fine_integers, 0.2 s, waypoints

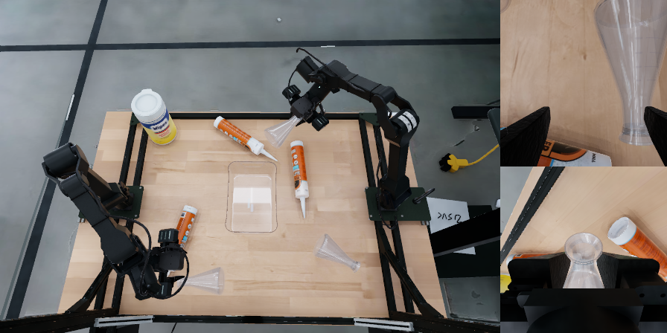R 282 -148 112, -18 42 -89, -75 -65 -16, 32. L -216 222 91, -2 -51 -86, -100 1 1, 64. Camera -290 1 1029, 39 1 -92, 0 -100 -1
28220,-14797,11228,-25436,11032,4883,3183,-21583,22163,9056,19015,-19254,5149,6445

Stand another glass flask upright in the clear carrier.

27207,-13378,14238,-26222,9685,2853,0,-22995,22423,8311,19376,-19440,4792,6410
